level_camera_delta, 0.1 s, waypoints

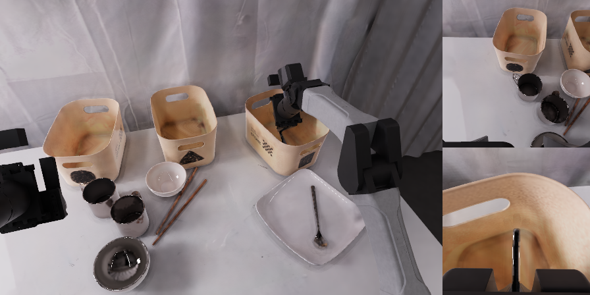R 191 638 705, -8 79 60, 99 -2 16, 8. L -322 454 286, -20 65 73, 97 0 26, 74. Camera 703, 0 72 70, 100 0 0

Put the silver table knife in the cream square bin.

R497515499495499501492 L500500500
